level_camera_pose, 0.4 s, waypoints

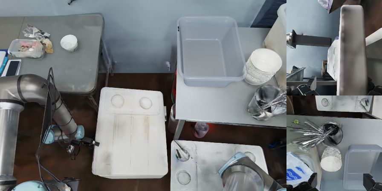R 474 510 349, 4 87 48, -100 1 5, 88. L -324 1241 304, 94 19 -28, -20 98 -1, 87. Camera 1728, -4 89 46, 100 5 0
R618627337504587548400501505088 L419810326594519472480598499087

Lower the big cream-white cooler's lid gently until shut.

L417818327597511480489599500088
